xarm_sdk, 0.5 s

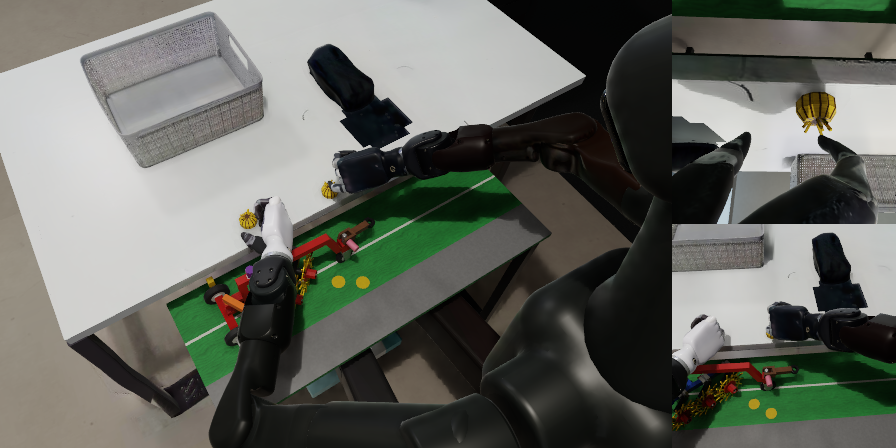R 565 19 42, 71 7 -70, -10 99 -1, 55, tips 1 78 170, -1 147 184, -14 93 121, -32 100 124, -51 106 119. L 558 227 22, 76 42 -49, 48 -88 1, 54, tips -4 88 165, -5 160 169, 12 111 112, 28 109 113, 48 110 110. Camera -14 345 882, 48 -26 -84, -47 -88 0
right.set_servo_cartesian([565.3, 18.6, 42.4, -179.4, 45.4, -173.8])
right.set_gripper_position(499)
right.move_thumb(1.3, 78.3, 170.4)
right.move_index(-0.7, 146.6, 184.4)
right.move_middle(-13.7, 92.9, 121.0)
right.move_ring(-32.2, 100.0, 124.0)
right.move_little(-51.2, 106.1, 119.0)
left.set_servo_cartesian([557.8, 227.0, 21.8, 179.2, -60.4, 29.5])
left.set_gripper_position(482)
left.move_thumb(-4.2, 88.2, 164.7)
left.move_index(-4.8, 159.8, 169.2)
left.move_middle(12.1, 110.7, 111.9)
left.move_ring(27.7, 108.9, 113.2)
left.move_little(48.2, 110.0, 110.4)

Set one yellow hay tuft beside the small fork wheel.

right.set_servo_cartesian([565.1, 18.7, 42.4, -179.4, 45.4, -173.8])
right.set_gripper_position(548)
right.move_thumb(1.3, 78.6, 170.4)
left.set_servo_cartesian([558.5, 224.1, 22.9, 179.2, -60.5, 29.2])
left.set_gripper_position(538)
left.move_middle(12.1, 110.7, 111.8)
left.move_ring(27.7, 108.9, 113.3)
